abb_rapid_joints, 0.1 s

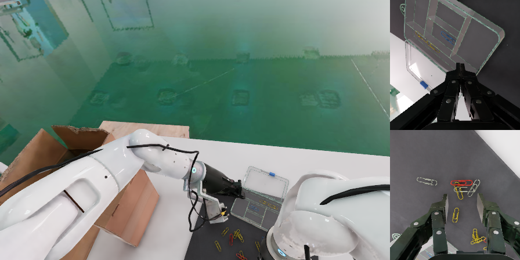R joints 99 -80 -100 82 -104 -76 -53, 328 -73 42, -1 0 -100, -60 80 1, 40. L joints -81 75 55 -32 91 59 83, 507 12 36, 19 -55 -81, -14 81 -57, 0. Camera 225 20 713, 60 25 -76, 26 -96 -12
T_ROB_R: MoveAbsJ [99.1,-80.1,-100.5,82.1,-104.3,-75.7,-52.8], vmax, fine, tool0;
T_ROB_R: g_MoveTo 40.3;
T_ROB_L: MoveAbsJ [-81.3,74.8,55.5,-31.6,91.0,58.9,83.4], vmax, fine, tool0;
T_ROB_L: g_MoveTo 0.0;

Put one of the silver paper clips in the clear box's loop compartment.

T_ROB_R: MoveAbsJ [97.1,-80.9,-101.6,81.4,-106.8,-74.4,-51.9], vmax, fine, tool0;
T_ROB_R: g_MoveTo 41.2;
T_ROB_L: MoveAbsJ [-81.2,74.8,55.7,-32.0,91.3,58.7,83.0], vmax, fine, tool0;
